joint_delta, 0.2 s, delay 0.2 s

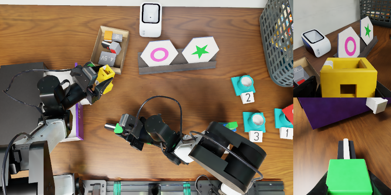R joints 53 108 28 53 -19 -5, 201 109 48, 25 86 -45, 95 -30 -5, 33. L joints 7 87 27 44 54 16, 357 157 173, 65 -74 -17, -76 -65 -6, 51. Camera 26 34 900, 33 -2 -94, 0 -100 2

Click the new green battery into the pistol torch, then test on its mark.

R472271494252538576467 L500500500500500500460
